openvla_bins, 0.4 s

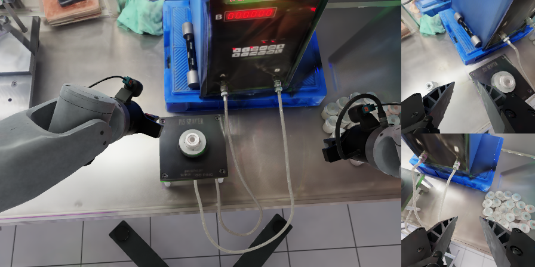R 277 10 760, -17 -9 98, 93 -34 13, 41. L -122 -33 777, 20 -9 98, 91 39 -15, 45. Camera 879, 0 -35 -94

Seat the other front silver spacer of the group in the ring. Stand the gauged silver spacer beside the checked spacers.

163 130 132 127 131 134 129 151 136 124 128 130 132 142
